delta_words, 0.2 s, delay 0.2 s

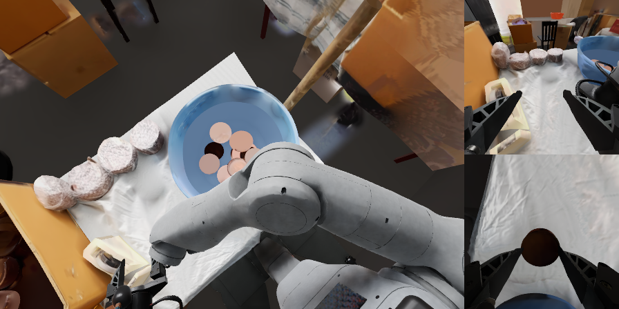R -114 802 -51, 9 100 1, -91 8 41, 71. L -263 663 -113, -32 59 74, 91 -1 40, 82. Camera 831, 0 97 26, 100 0 0

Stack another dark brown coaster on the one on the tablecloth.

R left 1 down 2 near 3 tipnear 1 cw 1 close 13
